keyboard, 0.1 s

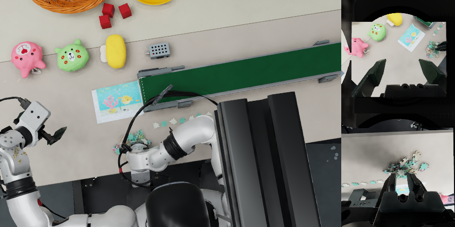R -97 1218 98, -14 94 31, -99 -10 -13, 22. L -306 1085 157, 41 77 49, 77 -1 -64, 76. Camera 1240, 0 99 16, 100 0 0

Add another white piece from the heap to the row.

R> x5 L> x1
